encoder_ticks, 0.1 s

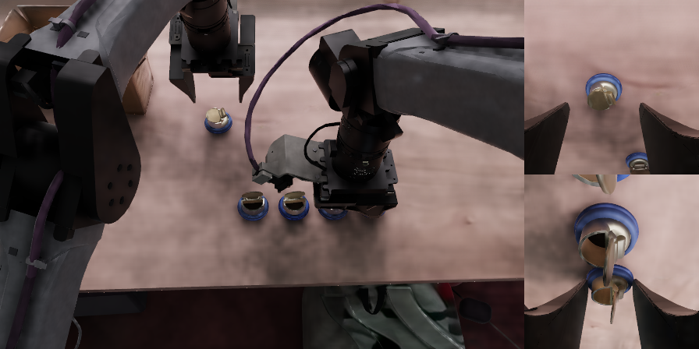R joints 20 116 80 -56 -1 -71, 338 -137 17, -3 1 -100, 100 3 -3, 42. L joints -17 147 143 -72 -4 -17, 497 82 58, 26 -1 -97, 2 -100 1, 67. Camera 58 5 544, 52 1 -86, 2 -100 0
2276,3365,2957,1412,2036,1235,42,1860,3721,3674,1234,2006,1853,67

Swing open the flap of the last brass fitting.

2276,3365,2957,1412,2036,1235,20,1876,3693,3645,1242,2011,1868,66
